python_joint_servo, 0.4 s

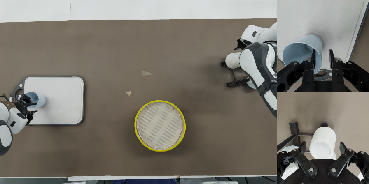R joints 3 28 -8 -91 3 120 -106, 685 -446 83, -1 -1 -100, 98 20 -2, 88. L joints 1 -7 7 -143 -2 144 97, 474 510 75, 11 1 -99, -99 -9 -11, 30. Camera 457 11 896, 10 1 -99, -2 -100 -2
right.servo_j([0.047, 0.490, -0.140, -1.586, 0.057, 2.089, -1.856])
right.gripper.move(0.088)
left.servo_j([0.024, -0.129, 0.114, -2.503, -0.030, 2.512, 1.701])
left.gripper.move(0.030)

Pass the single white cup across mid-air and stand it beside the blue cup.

right.servo_j([0.037, 0.488, -0.132, -1.588, 0.059, 2.089, -1.858])
right.gripper.move(0.085)
left.servo_j([0.021, -0.129, 0.116, -2.498, -0.037, 2.503, 1.710])
left.gripper.move(0.031)
